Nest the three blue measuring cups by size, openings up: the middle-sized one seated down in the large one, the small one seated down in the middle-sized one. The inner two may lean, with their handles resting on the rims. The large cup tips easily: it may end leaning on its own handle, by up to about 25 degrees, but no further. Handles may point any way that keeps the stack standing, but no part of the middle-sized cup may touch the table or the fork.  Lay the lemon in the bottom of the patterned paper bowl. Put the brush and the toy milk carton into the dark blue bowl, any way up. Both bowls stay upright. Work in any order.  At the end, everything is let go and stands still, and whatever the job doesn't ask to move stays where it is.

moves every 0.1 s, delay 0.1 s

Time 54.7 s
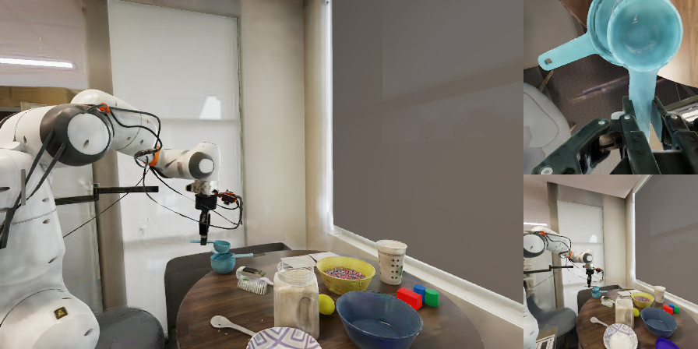C503 R446574474493600497509497400021e403488368

hold
R500511500501497498490
R500519501501494496490
R501522501501494495490
R502525502501495495490
R504524501501497495490
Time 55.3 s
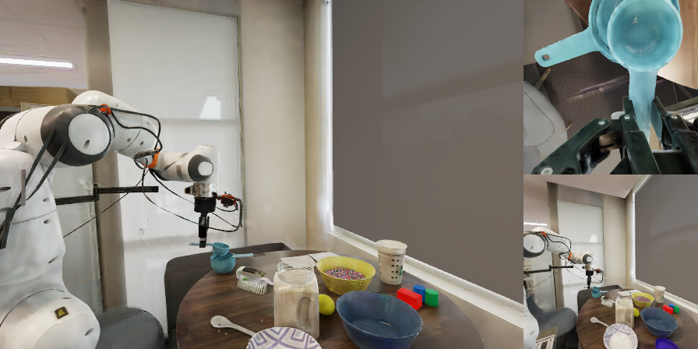C503 R445577474493600496513497401021e403488368

R506522501501498495490
R506520500501499495490
R506517500501499495490
R506516500501499495490
R506515501501499495490
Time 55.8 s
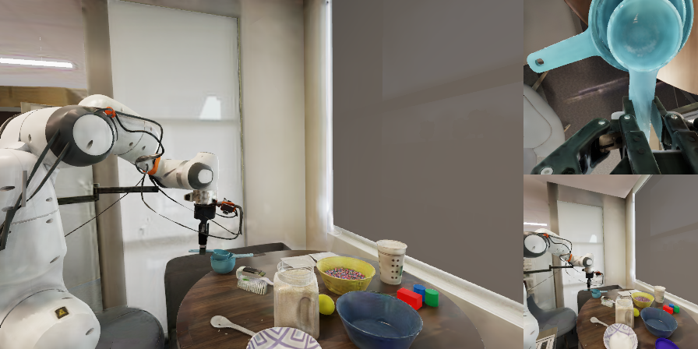C503 R445583474493600496514497401021e403488369

R506515501501499495490
R505514501501499495490
R505512500501498495490
R505509500501498495490
R505507500501499496490
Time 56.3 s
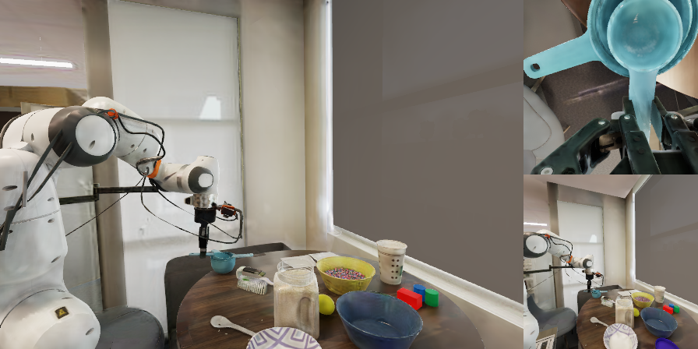C503 R445586474493600496514497401021e404488370

R505506501501499496490
R505506501501499496517
R504505500501499496517
R502503500501500497517
R502501499500500498510
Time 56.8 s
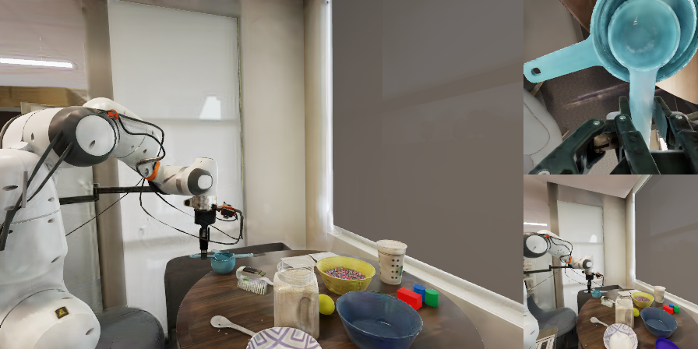C503 R446588475496600497516498401032e404488370

R501499498
R501499498
R501498498
R501498498
R500498499
